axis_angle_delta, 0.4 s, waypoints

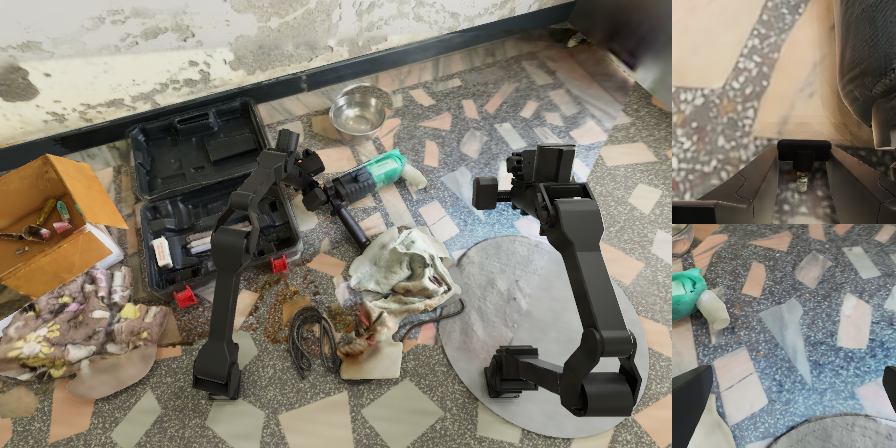R 348 -312 285, 75 -2 -66, 0 -100 3, 86. L 549 117 17, 31 -46 -83, -89 -46 -7, 21. Camera -153 37 965, 52 2 -86, 0 -100 -2

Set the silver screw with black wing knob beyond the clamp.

right position: 0.0 0.0 0.0
left position: 0.0 0.1 0.0; rotation: 0.99 -0.07 0.13 0.4; gripper: 3.4
